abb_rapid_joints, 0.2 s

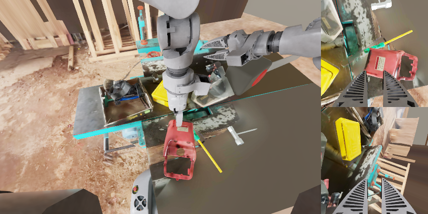R joints -48 -61 7 -116 -25 27 46, 606 -185 276, 68 56 -48, 23 45 86, 37. L joints -61 15 109 -112 -111 67 3, 339 -44 135, -4 -8 -100, -100 -3 4, 45. Base. Head 0 54. Camera 58 26 599, 59 0 -80, -2 -100 -2
T_ROB_R: MoveAbsJ [-48.2,-60.6,7.1,-115.8,-25.5,26.8,46.2], vmax, fine, tool0;
T_ROB_R: g_MoveTo 36.8;
T_ROB_L: MoveAbsJ [-61.2,15.4,108.7,-111.8,-111.3,66.5,3.4], vmax, fine, tool0;
T_ROB_L: g_MoveTo 44.9;
Set_base [0.0,0.0,0.0];
Set_head [0.0,54.5];

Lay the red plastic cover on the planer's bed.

T_ROB_R: g_MoveTo 37.4;
T_ROB_L: MoveAbsJ [-65.1,12.1,111.5,-113.4,-115.5,64.0,4.5], vmax, fine, tool0;
T_ROB_L: g_MoveTo 45.7;
Set_head [0.0,54.4];
